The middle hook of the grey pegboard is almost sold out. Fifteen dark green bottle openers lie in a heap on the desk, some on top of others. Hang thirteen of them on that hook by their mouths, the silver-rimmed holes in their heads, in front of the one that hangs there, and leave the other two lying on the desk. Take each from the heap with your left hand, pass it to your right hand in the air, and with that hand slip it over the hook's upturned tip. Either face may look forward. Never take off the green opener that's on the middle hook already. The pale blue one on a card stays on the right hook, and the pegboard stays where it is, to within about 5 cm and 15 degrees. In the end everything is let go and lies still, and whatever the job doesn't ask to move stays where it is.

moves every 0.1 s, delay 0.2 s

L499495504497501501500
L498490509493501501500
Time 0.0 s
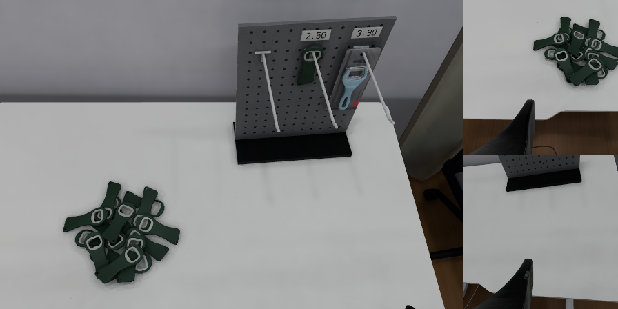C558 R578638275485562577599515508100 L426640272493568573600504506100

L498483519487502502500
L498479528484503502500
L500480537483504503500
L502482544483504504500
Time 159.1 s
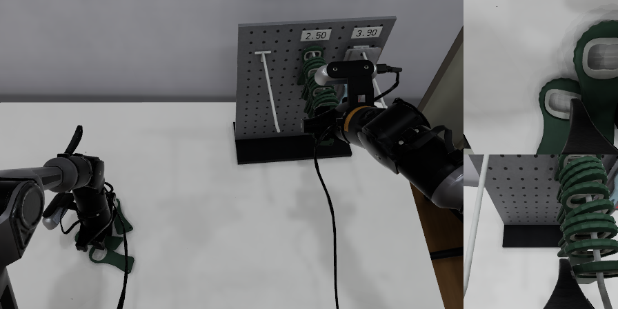C558 R548630354499575566600496507047 L431705323495597475520526594029

R500499501 L508460504501510499488
R501493486501501501510 L518456510507528497490
R502487474502501501510 L529458512512544496490
R500488457497505505505 L540465510514557496490
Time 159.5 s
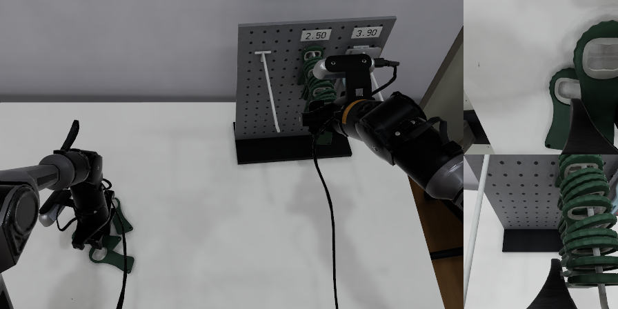C558 R548630356499575566600496507061 L432698322494596473525527593029

R497493445492508510500 L545471507515564497490
R485512443481516522500 L548474503516567498490
R473527446472523532500 L549473501516568499490
R461536448465529538500 L550472497516567500490
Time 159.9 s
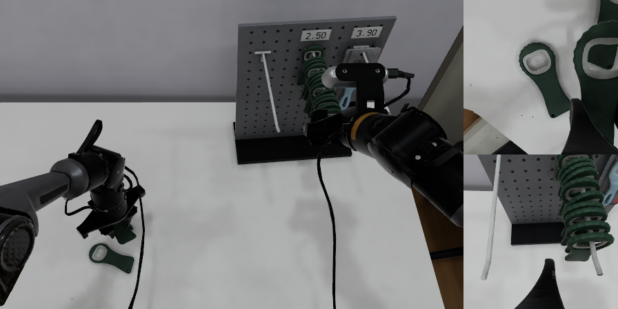C558 R547625345496575566600503502068 L444688325489599492575514565029

R455538449460532539500 L550471494516567501490
R453536449457534536500 L551471489517566501490
R452532448455535533500 L551471485518566502490
R452525448455533529500 L551470480519566503490
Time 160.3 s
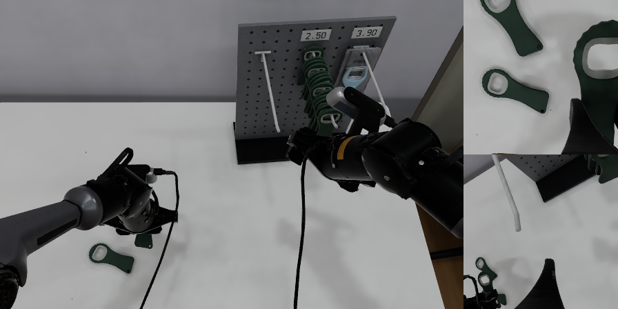C558 R536631331480587545589535471068 L458681323491599511599508507029

R453520450455532525500 L550470477520566503490
R459520461464523518500 L545472475520560503490
R465521471473515511500 L541474475519554502490
R478519482485506504500 L528480482514536500490
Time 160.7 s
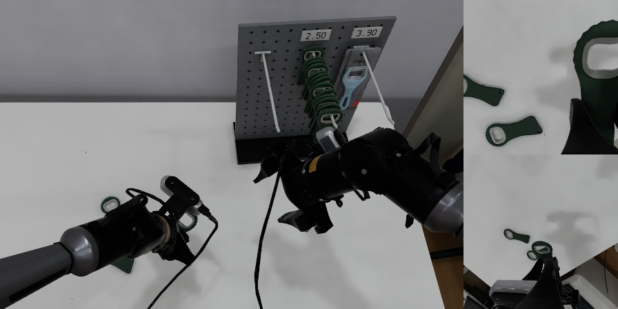C558 R518638316457589512551535421068 L476673316507595532573517434029

R488516489493502500500 L518485489509522499490
R495511492496500499500 L510490496505510498490
R498508493497500499500 L507492499504505498490
R500507493497500499500 L506493500503503498490
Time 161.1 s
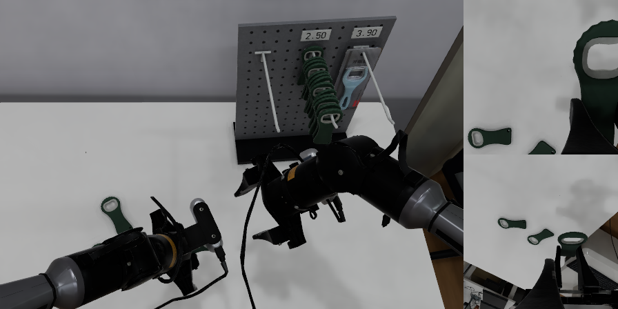C558 R510642313452588503542526413068 L484668310519591537543527414029

R500507493497500499500 L506493501503503498490
R500507492497500499500 L505492502503502498490
R501507492496500499500 L505492502503502498490
R500505493497500499500 L504494501502502498490
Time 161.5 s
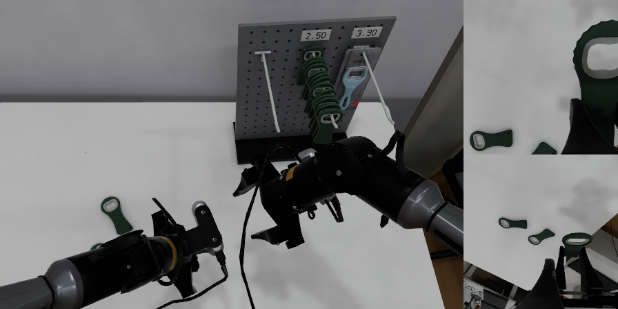C558 R510642313452588503542526413068 L484668310520590538541527413029

R500503496 L503496501
R500502497 L502498501
R501501498
R501501498
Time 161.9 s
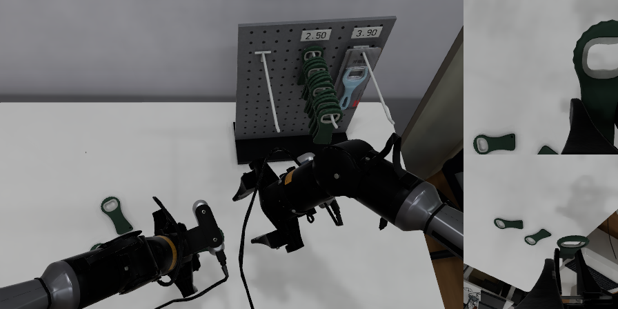C558 R510644312452588501542524413068 L485667310522589539540528413029

hold
hold
hold
hold
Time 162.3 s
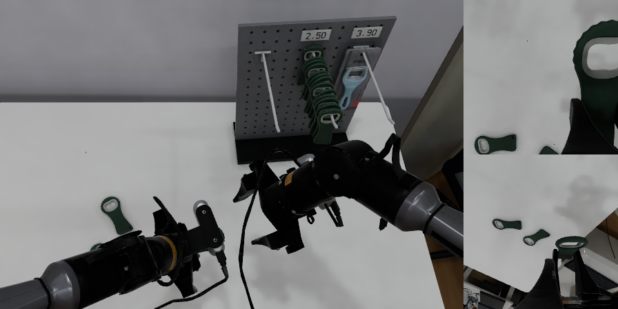C558 R510644311452588501542523412068 L485667310522589539539529413029

hold
R492507501500501500490
R484515502501501501490
R472528502502502502495
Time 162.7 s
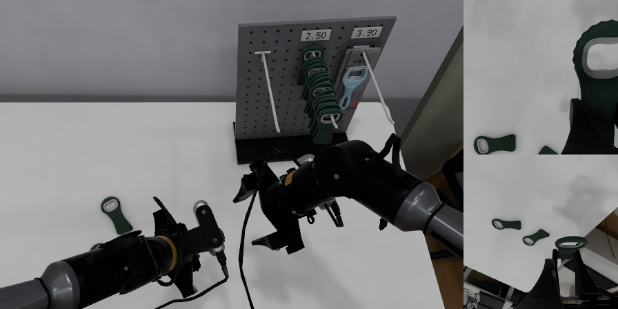C558 R510644311453588500542523412066 L485667310522589539539528413029

R464537503502502502500
R464538501502502502500
R467536500
R477525501501501501500
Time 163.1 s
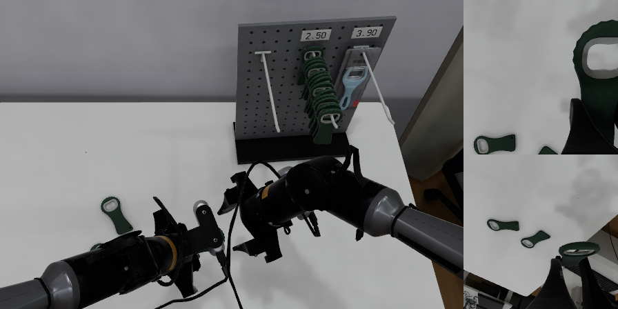C558 R501654310453588500542523412059 L485667310522589539539528413029

R484517502
R491508503
R494501504
R496498504
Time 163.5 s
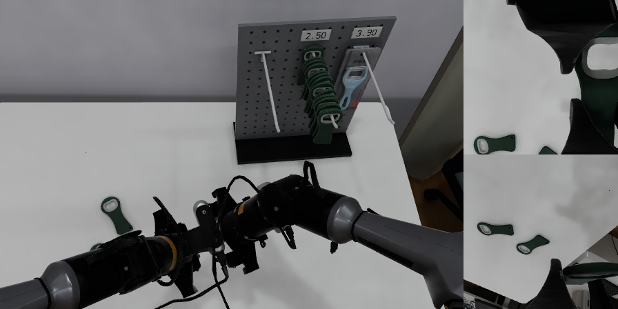C558 R495664309453588499542521412059 L485667310522589539539528413029

R497497504
R497497504502500501474
R497498504502500501474
R499498502501500500487 L497498498500499500540
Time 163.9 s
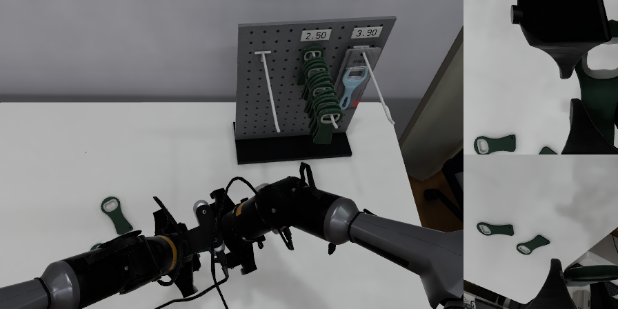C558 R494664309453588500541522412052 L486667310522589539539529412029

R501498501500499500488 L495497496500499500540
R511492503501499499488 L481493490499499501540
R522486506501498499488 L466491484498500502540
R537477513509490495490 L446491479497501504527
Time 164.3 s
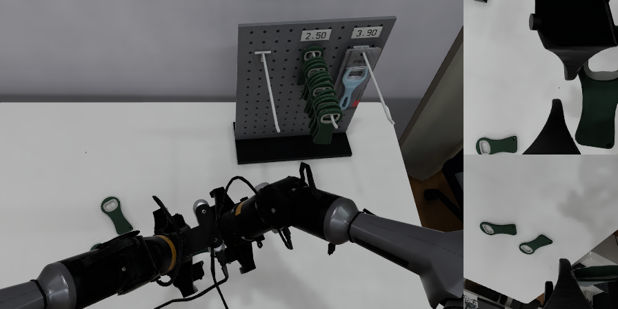C558 R494664309452588500541523412045 L486664310524588540539529413066

R550471520517483492490 L434492475496502504511
R560467528530471484490 L434495476497502504500
R565465533538463477490 L440497478497503503500
R567462536541461472490 L457500483498501502500
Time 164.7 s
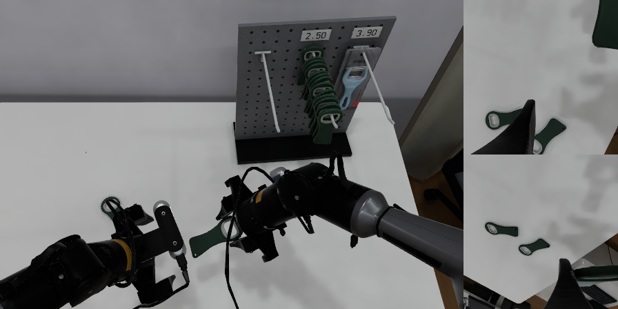C558 R504657313456590505552529420045 L469658306524588541540530413099

R568459536541462468490 L472502488498501502500
R568456533538465465490 L486505491497500501500
R568454530536468463490 L493507493497500501500
R565454528532473464490 L497508492496500501500
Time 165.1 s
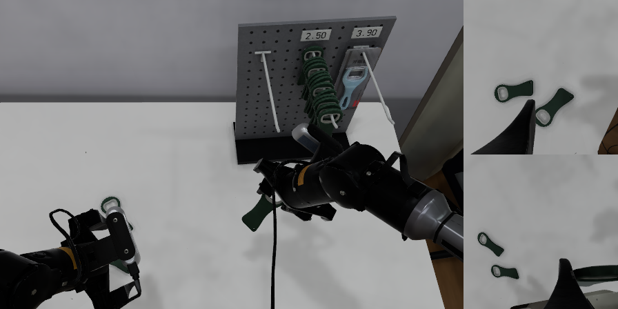C558 R522647323472592527583538459045 L456656303523588542540531414099

R561454527529477465490 L498508492496500501500
R545464526521485473490 L498507493496500501500
R531474526515491482490 L498508493496500501500
R516486520508497491490 L499507494497500501500
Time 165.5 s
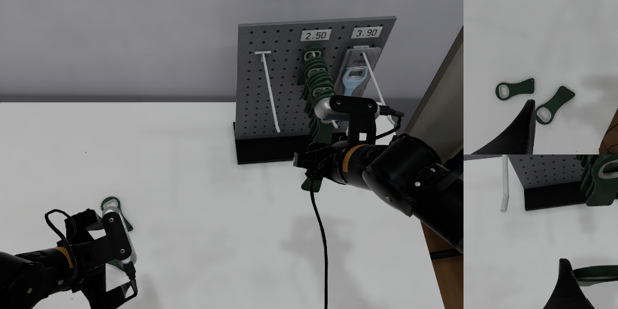C558 R544631333493582556600507502045 L455656303523588542540531414099

R506491515505499497490 L499505495
R501494511504500499490 L500502498
R501495508503500500490
R502494507503500500490
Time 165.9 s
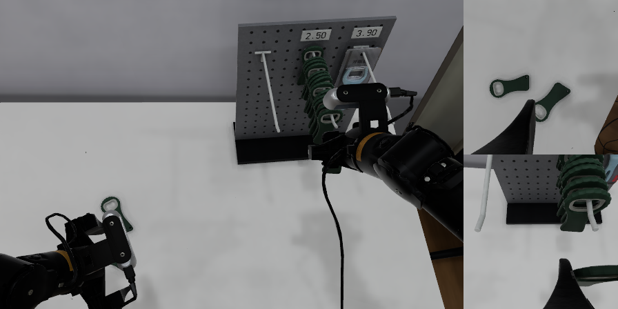C558 R549628338499579562600496507045 L454657301522589540540529413099

R502493506503500500490
R502493506
R502494506
R502495505
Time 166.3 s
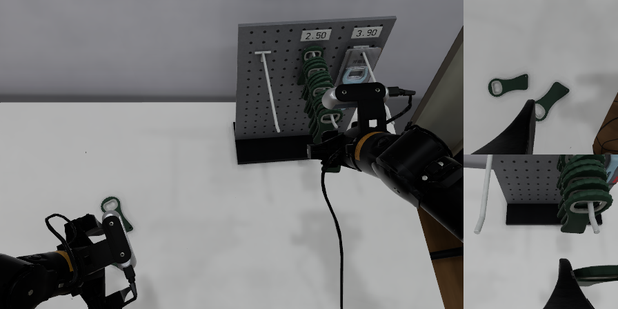C558 R549628339499578562600496507045 L454657301522589540541528413099

R501497503
R501498501
hold
hold
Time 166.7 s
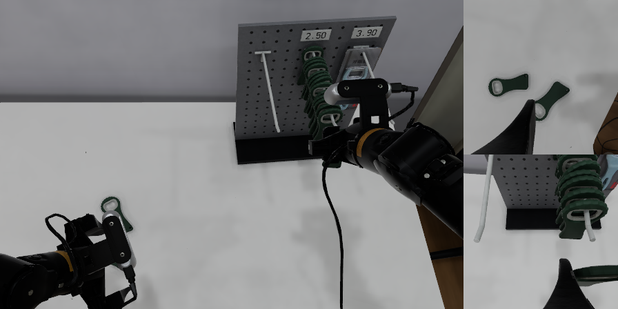C558 R549627340499577564600496506045 L454657301522589540541529413099

hold
R499501504
R499501508
R498502514
R497503517500499500490
R497504518
R497506516501499501490
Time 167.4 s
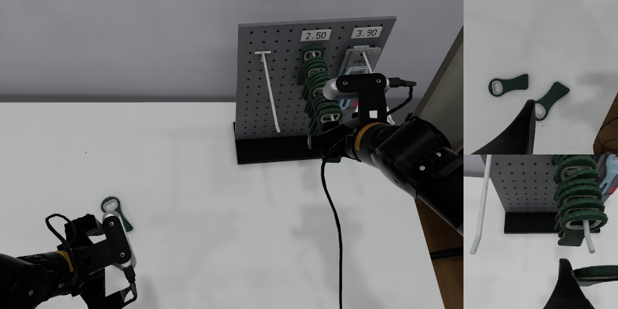C558 R550627343500576564600495506045 L454657301522589540540529413099

R497506515
R496506515
R497505515
R496504515501499501490
